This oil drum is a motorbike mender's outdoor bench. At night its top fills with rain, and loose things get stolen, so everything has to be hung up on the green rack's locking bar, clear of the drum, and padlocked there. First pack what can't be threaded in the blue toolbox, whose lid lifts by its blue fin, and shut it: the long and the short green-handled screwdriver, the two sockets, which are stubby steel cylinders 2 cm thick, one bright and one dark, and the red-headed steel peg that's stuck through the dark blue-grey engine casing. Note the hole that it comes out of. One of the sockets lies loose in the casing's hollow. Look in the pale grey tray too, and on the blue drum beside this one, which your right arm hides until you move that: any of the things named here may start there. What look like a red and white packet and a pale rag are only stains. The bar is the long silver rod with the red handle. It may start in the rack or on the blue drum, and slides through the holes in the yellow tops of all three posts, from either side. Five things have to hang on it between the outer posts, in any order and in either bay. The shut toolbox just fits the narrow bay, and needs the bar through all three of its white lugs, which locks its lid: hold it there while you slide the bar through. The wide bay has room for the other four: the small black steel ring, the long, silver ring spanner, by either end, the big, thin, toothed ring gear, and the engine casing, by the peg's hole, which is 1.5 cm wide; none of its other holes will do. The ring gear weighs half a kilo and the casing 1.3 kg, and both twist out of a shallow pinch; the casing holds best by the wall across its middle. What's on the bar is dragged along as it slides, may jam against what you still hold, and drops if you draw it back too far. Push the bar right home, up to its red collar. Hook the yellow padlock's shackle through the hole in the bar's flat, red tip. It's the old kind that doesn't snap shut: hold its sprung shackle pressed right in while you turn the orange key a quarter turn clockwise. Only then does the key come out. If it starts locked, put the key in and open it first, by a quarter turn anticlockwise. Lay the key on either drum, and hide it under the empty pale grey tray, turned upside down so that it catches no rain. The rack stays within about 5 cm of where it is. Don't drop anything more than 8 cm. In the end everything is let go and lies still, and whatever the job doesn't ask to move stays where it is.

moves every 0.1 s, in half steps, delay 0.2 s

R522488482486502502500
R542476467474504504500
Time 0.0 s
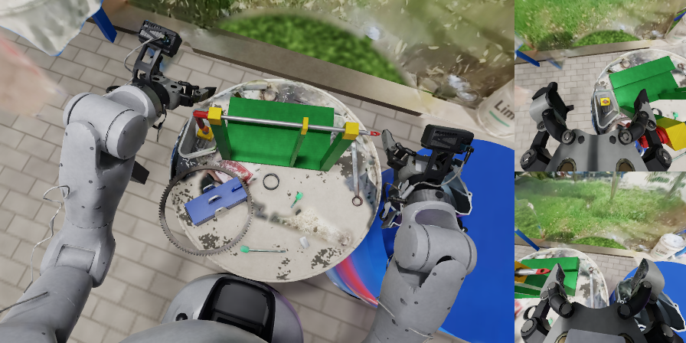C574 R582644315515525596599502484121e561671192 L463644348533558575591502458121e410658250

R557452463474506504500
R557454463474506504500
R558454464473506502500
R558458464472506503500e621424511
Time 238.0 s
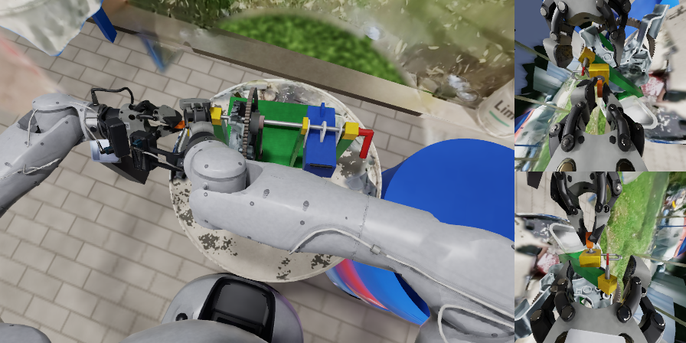C574 R465644321467562572508426567092e557589246 L459649321600508501495576435008e368625249

R495510510
R495510510
R494510508
R497506503
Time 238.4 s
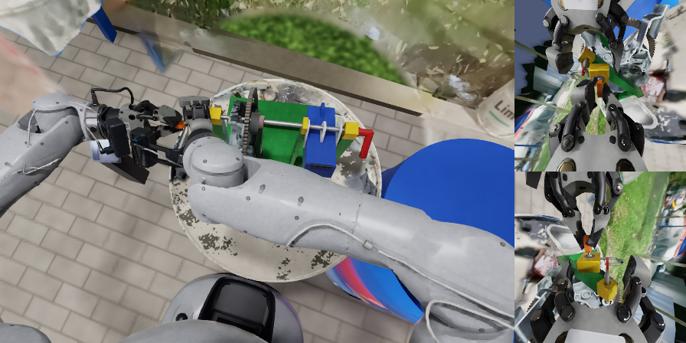C574 R465646323467562572508426567092e556590247 L459649321600508501495576435008e368625249

hold
hold
hold
R498500501500500500460
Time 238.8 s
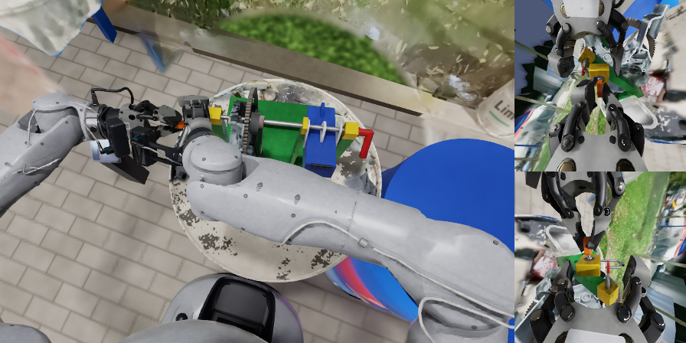C574 R464647324467562572508426567092e555591247 L459649321600508501495576435008e368625249

R498500501500500500460
R499502498500500500460
R500502500500500500460 L499504498
R500502500500500500460 L499504498
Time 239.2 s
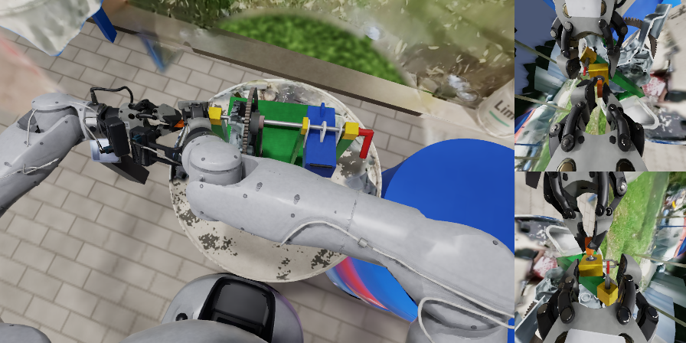C574 R464647324467562572508426567067e555591247 L459648321600507502495576436008e368625249

R500500500500500500460
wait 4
L502502499505502503493
L502500499512502505493
L502500499524502503493
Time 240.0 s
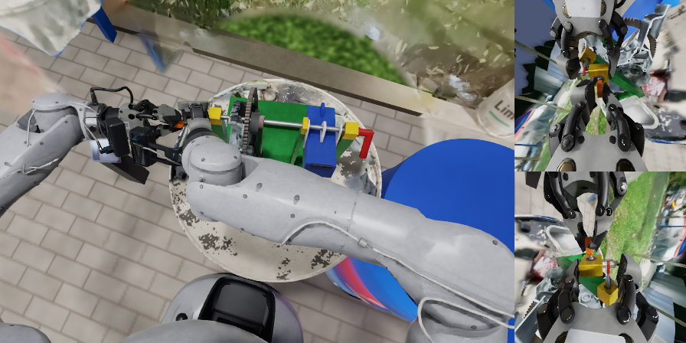C574 R464647324467562572508426567067e555591247 L459648321600508501494577437008e368625249

L502500499535502499493
L502500499537502498493
L501500497537502498493
L501500497537504498493
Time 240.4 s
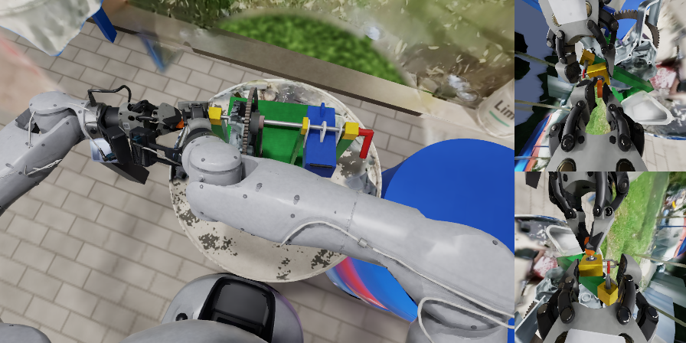C574 R464647324468562572508426567067e555591247 L459648321600509502493590456008e368625249

L501500497537504498493
L502500499537502497493
L501502497535502497493
L501502497537502498493
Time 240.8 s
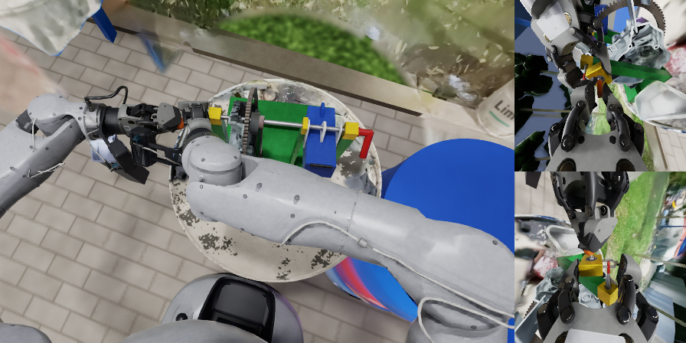C574 R464647324468562572508426567067e555591247 L459648321600507502494598484008e368625248

L501502497537502498493
L501502497537502498493
L501502497537504498493
L502502499535504499493
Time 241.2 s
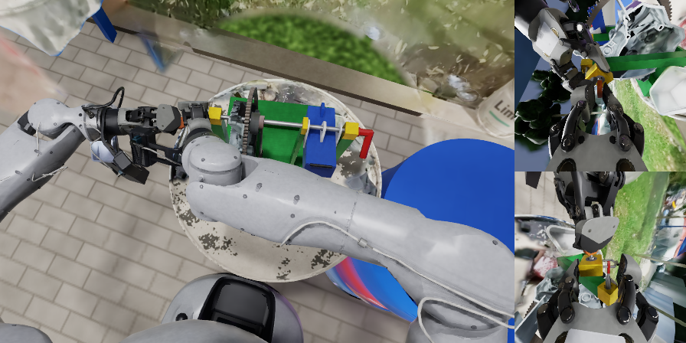C574 R464647324468562572508426567067e555591247 L459648322600505503495599512008e368626248

L502502499537502498493
L501502497537502498493
L501502497537502497493
L501502497537502497493
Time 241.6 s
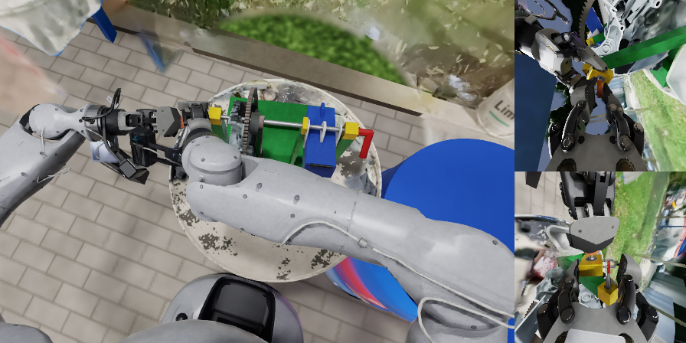C574 R464647324468562572508426567067e555591247 L459647322600503502497592540008e369628248

L501502497535502499493
L502502499537502498493
L502502499537504498493
L502504499531502498493e515532495
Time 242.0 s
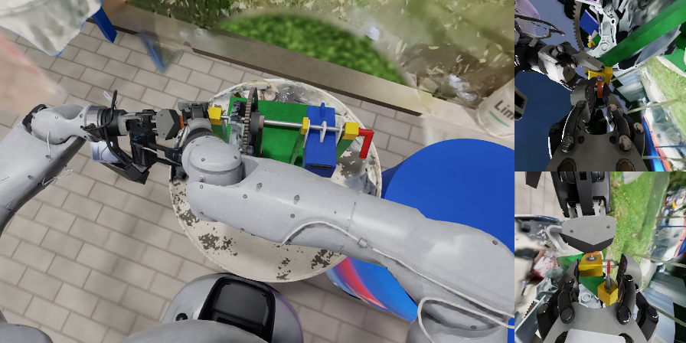C574 R464647324468562572508426567067e555591247 L459647321600501501499577564008e370630247

L502504499525502498493e516534491
L499502498508500498493
L497504499494500500493
L496504499490500501493
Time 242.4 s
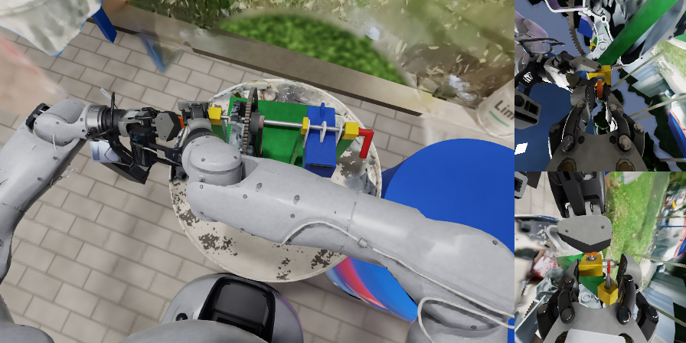C574 R464647324468562572508426567067e555591247 L459647321600500500500565576008e372634247

L492504501490500501493e504514492
L487502500492500502493e505518490
L485502501
L489502499497500499493
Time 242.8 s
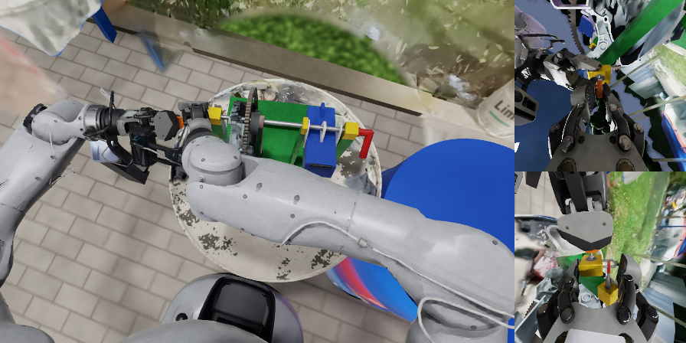C574 R464647324468562572508426567067e555591247 L458647322600501500500570572008e372635246

L489502499
L485502501
L484498503e506516492
L490498503e508518491
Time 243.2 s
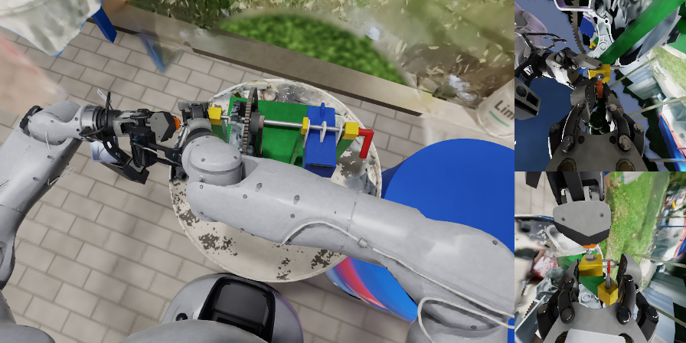C574 R464647324468562572508426567067e555591247 L456648321600500499500571571008e373636245

L499494503
L499496503
L501496502
L501496502
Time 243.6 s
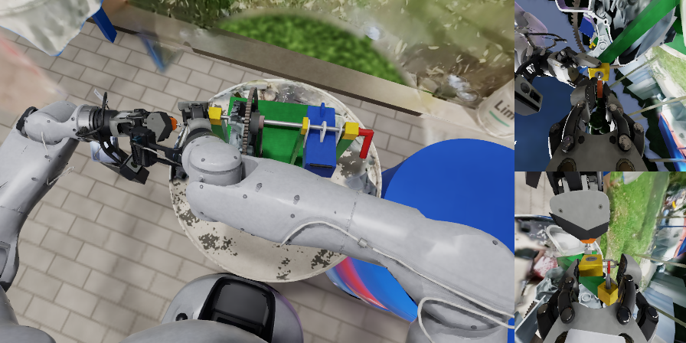C574 R464647324468562572508426567067e555591247 L455648321600501499500571571008e373638245

L499496503
L499496503
L501496502
L501496502
L499496503
L499496503
L501496502
L501496502
L499496503
L499496503
L501496502
L501496502
L501496502
L499496503
L499496503
L501496502
L501496502
L501496502
L499496503
L499496503
R501500502500500500525
R501500502500500500525
R501500502501500502520
hold
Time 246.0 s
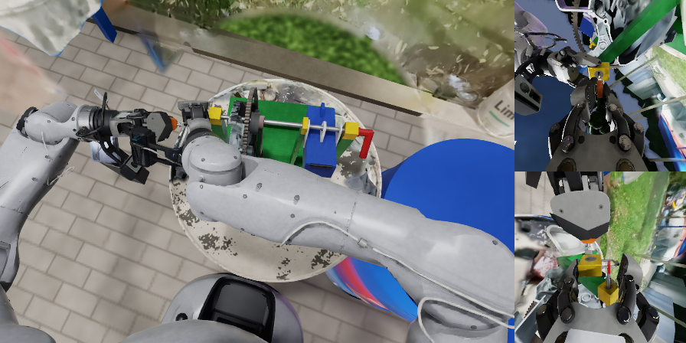C574 R464647324468562571508426567086e555591247 L455648321600500499500571571008e374638245

hold
hold
hold
R510482480 L498510486487494504493
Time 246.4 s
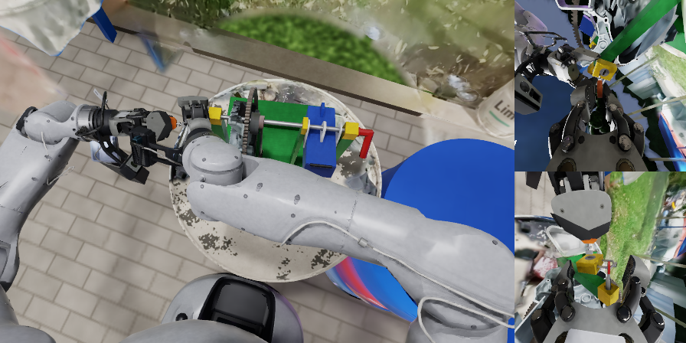C574 R464647324467562572508426567090e556590247 L454648322600500500500571571008e372637243

R519466460 L495520472471488509493
R521452453 L495532459466486511493
R523450455 L495532458468486510493
R528454464502492514500 L500534454468488510493
R533456472504486526500 L506534454466488511493e466462461
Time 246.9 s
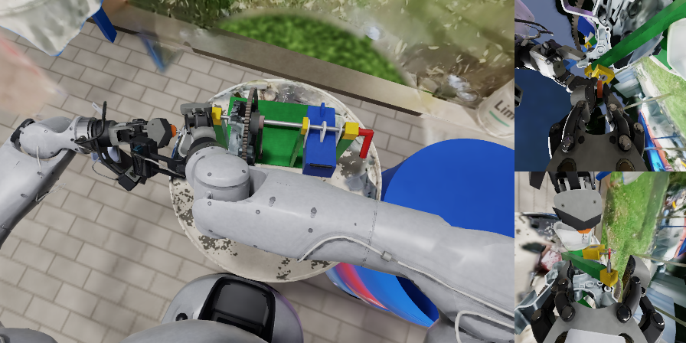C574 R468640315467562571508427568090e564588244 L454652316599507510489584553008e366632236

R546464479504486530500 L523538446465488509493e474464466
R546470474504484530500e598542451 L534538443469488508493
R535482484502490518500e565534466 L526528458479494507493
R533492485499494517500 L529526461483494506493
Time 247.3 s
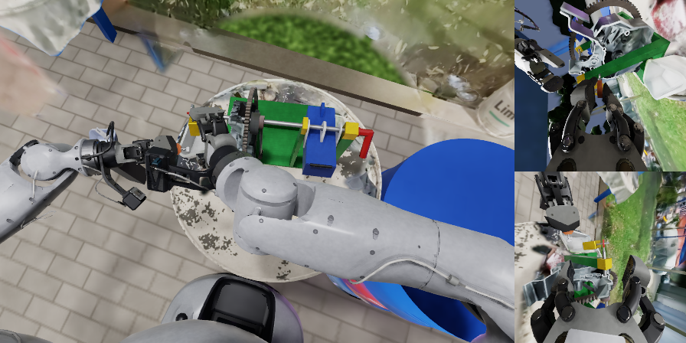C574 R474632309446550568514426566090e578589237 L457658307597516517479593530008e360625230

R531488477502490520500 L540530460480490504493
R542492474502490520500 L550534446478492505493
R529498486500496513500 L531522465487496504493
R530502484500496513500 L531520465486496502493
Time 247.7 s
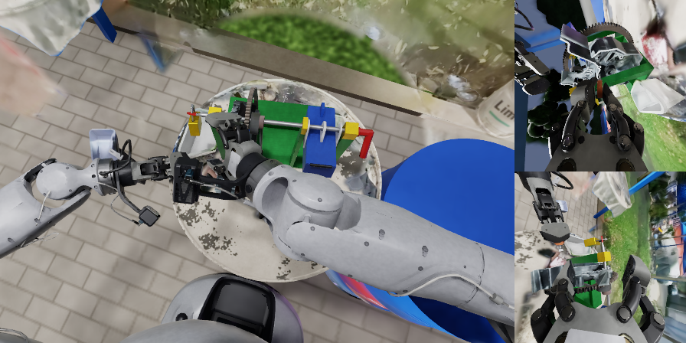C574 R480629304435541564519428566090e590595229 L465664300595522521474595516008e358623227

R535498472502490518500 L540530462480492504493
R549502469500490521500 L552532445477492506493
R535502484500496513500 L531518467486496502493
R534502483500496513500 L531516467488496502493
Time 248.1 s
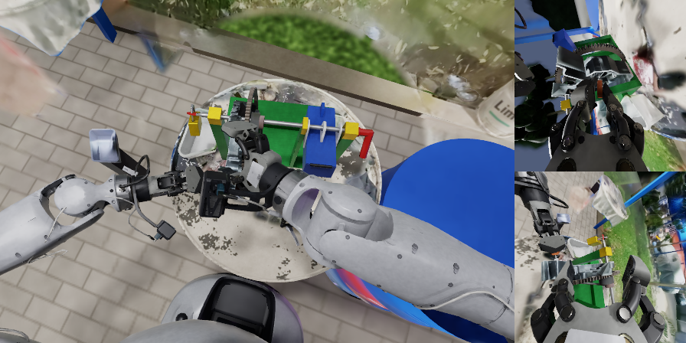C574 R486629299427532560524429567090e598600221 L472669293593528523470596502008e359625226

R538496469502490518500 L540528462482492504493
R551500469502490520500 L552528447478492503493
R535502484502496512500e522526457 L532516469486496502493
R536502482500496513500e519526456 L534514468488496502493
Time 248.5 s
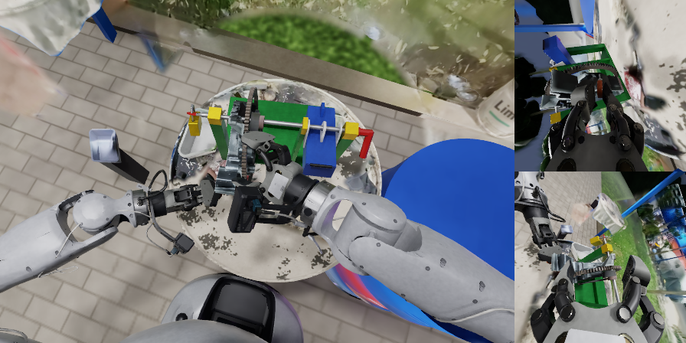C574 R493628294419521555528431567090e605604211 L479675285591534525468594488008e361630224

R541494466502490518500 L542526461483492506493
R554498466500492521500 L552528447478492503493
R558500464502492525500 L555526457476490504493
R561500461502490525500 L559526462475488506493
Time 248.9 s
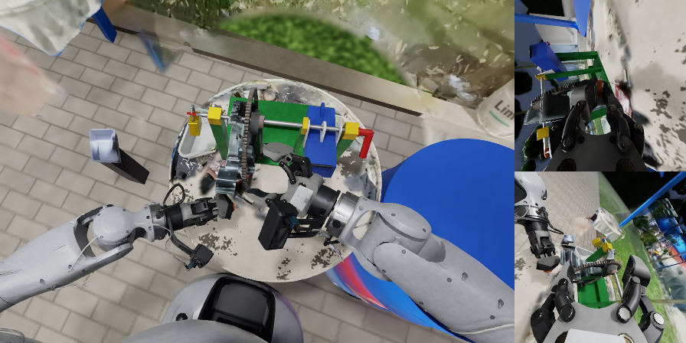C574 R500627288414511550531434568090e609608200 L487680278588540525466591476008e365638222

R553504470500494519500 L553516468480492502493
R553502470502494520500 L555514474478492503493e547550504
R557502463504492526500 L557522481475490508493e561558506
R553508474502496520500 L550514486480494504493
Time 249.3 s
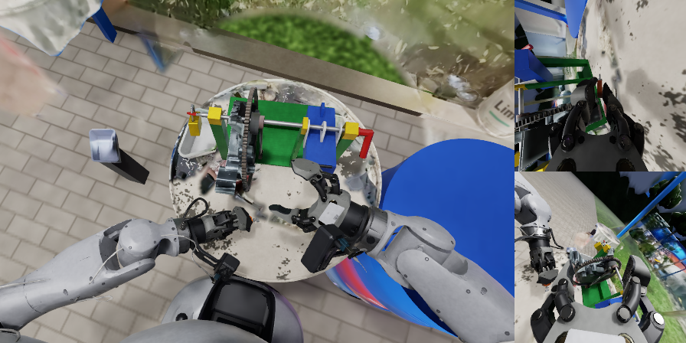C574 R510625279410494543537438569090e611611190 L497685272584548525465583457008e374649220

R550506473502494520500 L549512490480492504493
R552500466504492524500 L552518492477490507493
R548506474500494519500 L549512490480492504493
R526508489499498509500 L539518496485494505493e538518521
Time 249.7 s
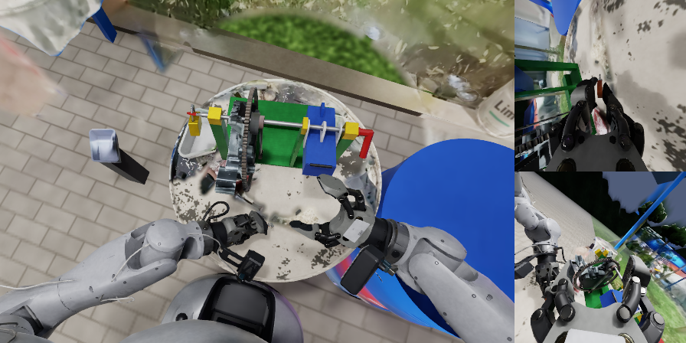C574 R521625272410476536543442569090e612612184 L507689270580556521464573442008e386659221

R508504499 L528524497489494504493e523508531
L522524497493496504493
L519522494490498503493
L513512496494500502493
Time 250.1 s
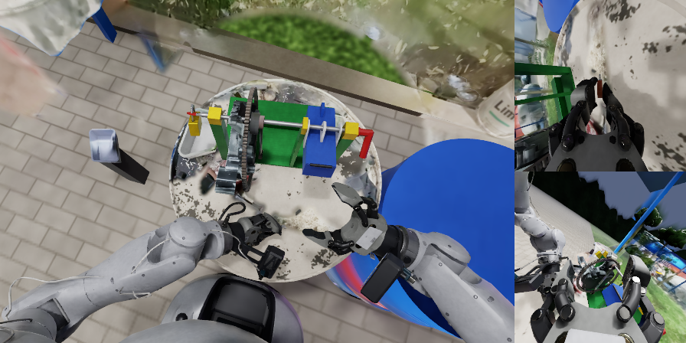C574 R524625270411473536545445570090e612613182 L514693269577560520465567434008e394663223

L504512499e490490528
L499514498e481486533
L496520499
L497518499
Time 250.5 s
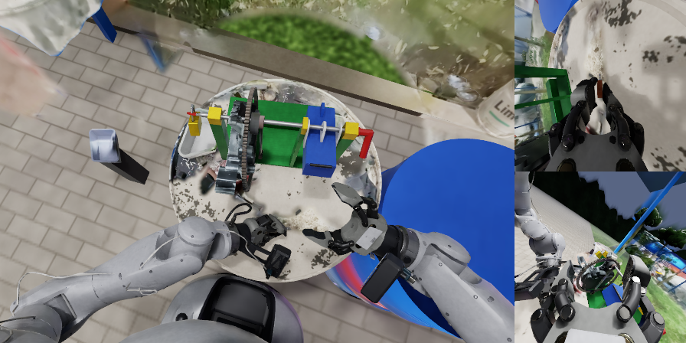C574 R524625271411473536545445570090e612613182 L516696269577561519465565432008e395663225

L497518499
L497516499e490492516
L497510499e492492515
L497506499
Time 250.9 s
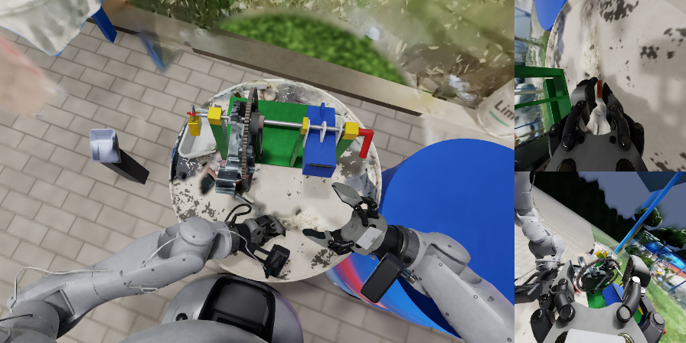C574 R524625271411473536545445570090e612613182 L516698269577561518465565432008e394662227

L497504499
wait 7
L500500500500500500517
L500500500500500500517
L500500500500500500513
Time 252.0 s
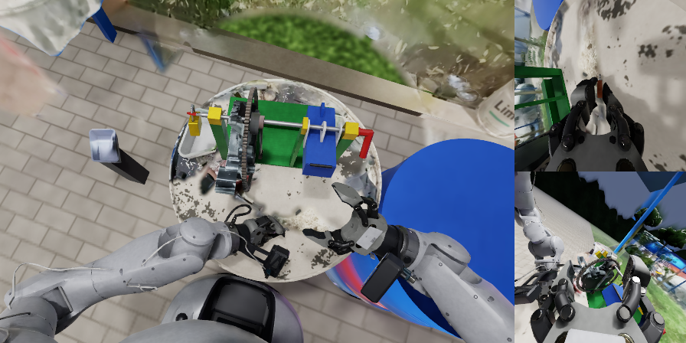C574 R524625271411473536545445570090e612613182 L515699269577561518464565433010e393662229

hold
hold
hold
hold
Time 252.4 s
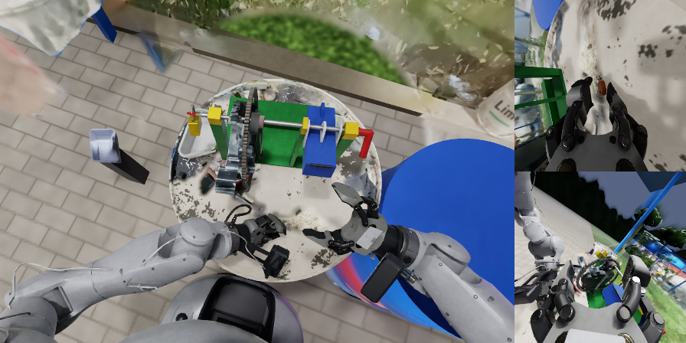C574 R524625271411473536545445570090e612613182 L515699269577561518464565433023e393661229

L484478495
L468456492
L470440493
L479436494
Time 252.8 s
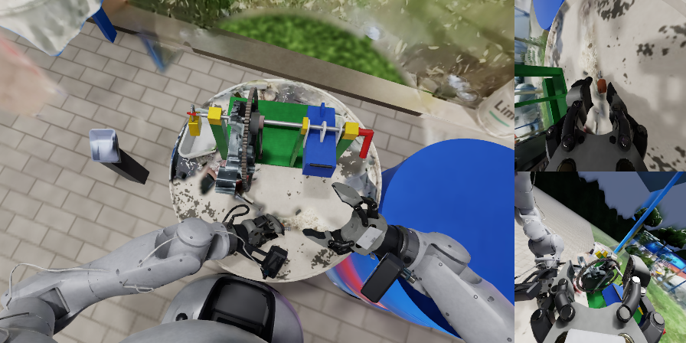C574 R524625271411473536545445570090e612613182 L512695268577562518464565433023e391660228

L463458503492486494500e460474500
L443484512484472490500e440464484
L428504513481470494500
L434500509480470492500
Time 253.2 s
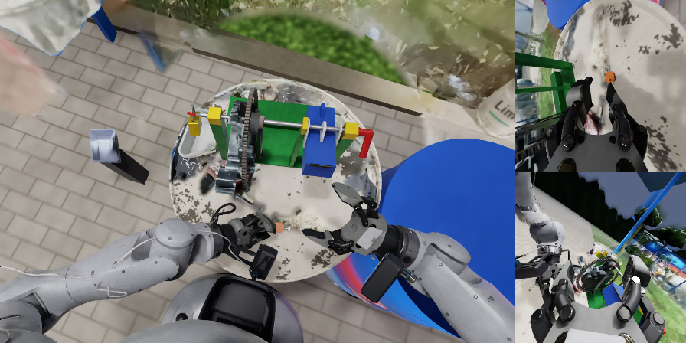C574 R524625271411473536545445570090e612613182 L504687269577560523474562426023e383656226

L432502511480470492500
L432502510480470490500
L432502510480470490500
L432502510480470492500
